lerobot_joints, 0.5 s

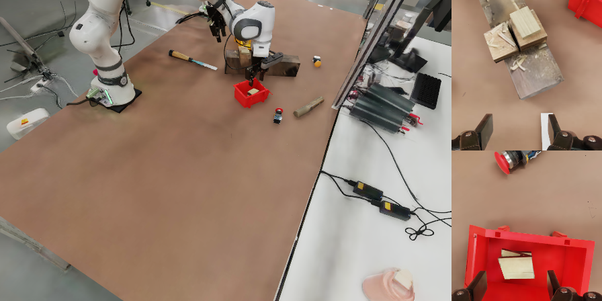R joints 18 32 15 -103 -16 135 66, 570 -181 107, 8 -3 -100, -38 -92 0, 68. L joints -48 19 -21 -118 36 134 -98, 288 -13 168, 34 3 -94, 9 -100 0, 62. Camera 848 -1162 870, -23 56 -80, 89 45 6
{"right_j1.pos": 18.3, "right_j2.pos": 31.8, "right_j3.pos": 14.9, "right_j4.pos": -103.0, "right_j5.pos": -16.3, "right_j6.pos": 135.5, "right_j7.pos": 65.6, "right_grip.pos": 78, "left_j1.pos": -47.9, "left_j2.pos": 18.5, "left_j3.pos": -21.0, "left_j4.pos": -117.7, "left_j5.pos": 36.3, "left_j6.pos": 134.4, "left_j7.pos": -98.0, "left_grip.pos": 72}

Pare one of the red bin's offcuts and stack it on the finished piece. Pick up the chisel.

{"right_j1.pos": 18.5, "right_j2.pos": 31.7, "right_j3.pos": 14.7, "right_j4.pos": -103.1, "right_j5.pos": -16.3, "right_j6.pos": 135.5, "right_j7.pos": 65.6, "right_grip.pos": 78, "left_j1.pos": -55.9, "left_j2.pos": 21.2, "left_j3.pos": -20.4, "left_j4.pos": -117.3, "left_j5.pos": 45.2, "left_j6.pos": 131.4, "left_j7.pos": -112.0, "left_grip.pos": 71}
